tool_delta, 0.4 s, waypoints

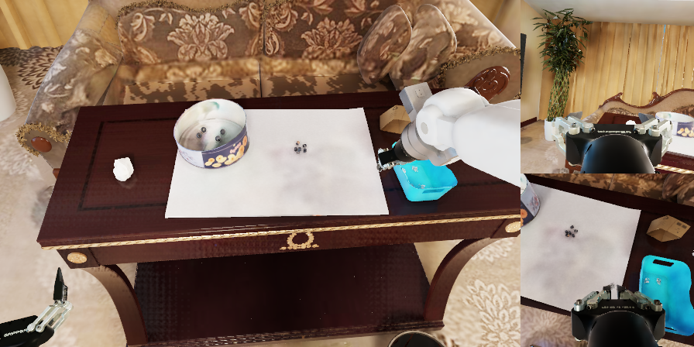R 272 672 606, -9 88 46, 96 -6 29, 12. L -387 616 313, -22 -5 97, 97 -8 22, 103. Camera 765, 0 75 66, 100 0 0

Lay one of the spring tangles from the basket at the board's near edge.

R493393528509497495488
